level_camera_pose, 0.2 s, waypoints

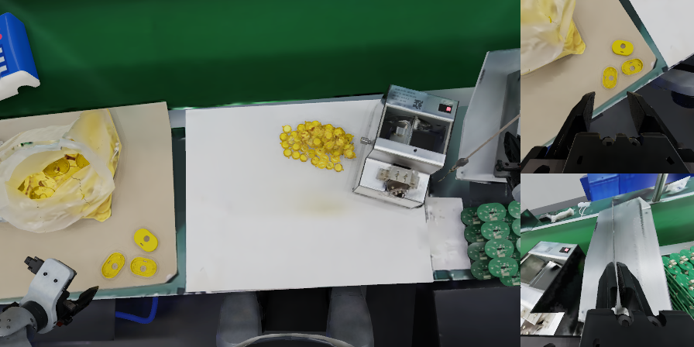R 371 697 197, -6 40 91, 98 18 -2, 3. L -366 758 -40, 24 89 40, 87 -1 -49, 45. Camera 851, -6 98 20, 100 6 0
R593674299494540591598518498003 L409689240524589540587499451045

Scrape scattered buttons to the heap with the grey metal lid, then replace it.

R593695302495562579596524488000 L409689240524589540587499451046
